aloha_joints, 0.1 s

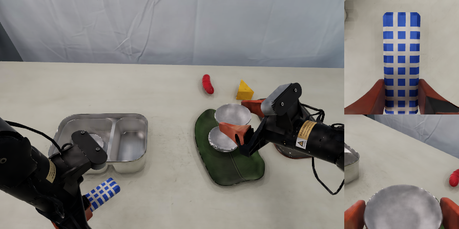R joints 0 101 -27 -54 -58 15, 348 -150 132, 67 66 -33, 72 -69 8, 77. L joints -40 76 -33 -4 41 10, 166 151 74, 12 -13 -98, -71 -70 1, 33. Camera -7 -6 485, 71 -1 -70, 1 -100 2
[-0.707, 1.331, -0.568, -0.074, 0.723, 0.175, 0.34, -0.005, 1.757, -0.466, -0.940, -1.007, 0.256, 0.78]

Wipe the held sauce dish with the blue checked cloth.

[-0.730, 1.370, -0.489, -0.081, 0.577, 0.165, 0.20, -0.152, 1.885, -0.479, -1.082, -1.022, 0.274, 0.66]
